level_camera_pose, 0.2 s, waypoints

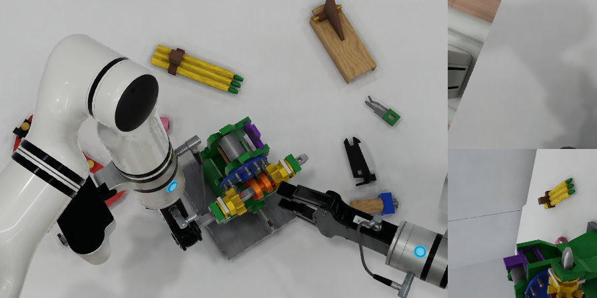R 83 826 166, -87 23 44, 14 97 -22, 30. L -51 828 125, 14 96 -23, -52 26 81, 16. Camera 935, 0 96 27, 100 0 0
R521706291413523544514597478030 L487707281514596477448526581016

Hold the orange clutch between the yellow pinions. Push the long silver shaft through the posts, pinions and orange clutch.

L488707282514596477448526581000
